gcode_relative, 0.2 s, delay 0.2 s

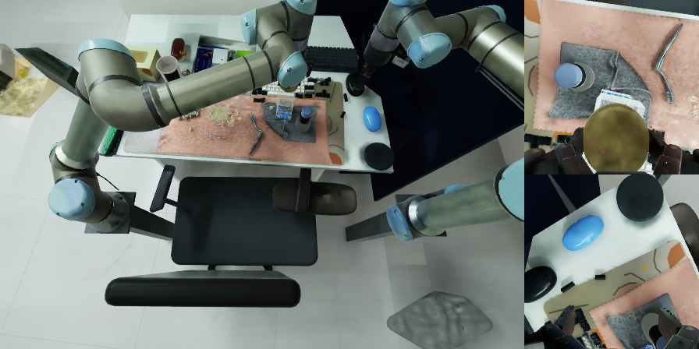R 409 -320 244, 0 1 -100, -86 51 0, 87. L 438 -78 206, 0 0 -100, -6 100 0, 69. Camera -176 15 957, 33 0 -94, 1 -100 0

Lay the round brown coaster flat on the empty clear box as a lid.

T1 G91 G1 X0.0 Y0.0 Z0.0 A0.0 B0.0 C0.0 S87.6
T2 G91 G1 X-0.6 Y0.7 Z-9.9 A0.0 B0.0 C0.0 S28.7
